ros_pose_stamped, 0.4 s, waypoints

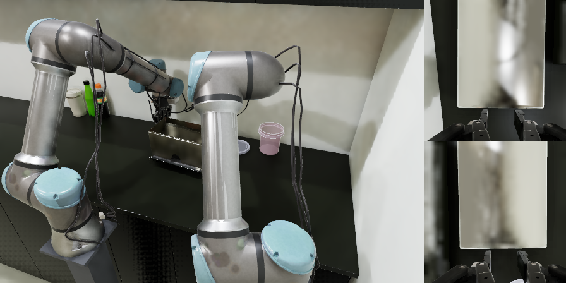R 623 74 50, 0 -1 -100, 99 -12 0, 39. L 650 335 50, 0 1 -100, -99 11 0, 40. Camera -422 -276 744, 79 27 -54, 31 -95 -1
right_pose: {position: {x: 0.6230, y: 0.0741, z: 0.0499}, orientation: {x: 0.747, y: 0.665, z: -0.006, w: 0.003}}
right_gripper: {position: 0.0393}
left_pose: {position: {x: 0.6499, y: 0.3347, z: 0.0495}, orientation: {x: -0.669, y: 0.743, z: 0.003, w: 0.004}}
left_gripper: {position: 0.0400}

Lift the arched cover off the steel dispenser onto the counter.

right_pose: {position: {x: 0.6230, y: 0.0760, z: 0.0380}, orientation: {x: 0.746, y: 0.666, z: -0.003, w: 0.001}}
right_gripper: {position: 0.0397}
left_pose: {position: {x: 0.6505, y: 0.3328, z: 0.0377}, orientation: {x: -0.668, y: 0.744, z: 0.001, w: 0.001}}
left_gripper: {position: 0.0398}
